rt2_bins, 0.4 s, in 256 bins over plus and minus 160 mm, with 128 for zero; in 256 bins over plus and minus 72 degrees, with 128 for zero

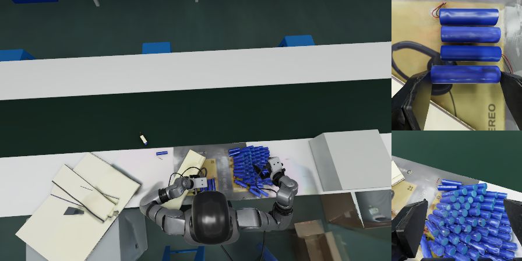R 232 -279 199, 73 32 -60, 37 -93 -4, 80. L 159 20 30, 2 -57 -82, -100 -2 0, 67. Camera 68 55 1104, 36 -2 -93, -6 -100 0

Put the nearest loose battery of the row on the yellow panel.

0 128 128 128 128 128 128 0 128 127 128 128 128 128 82
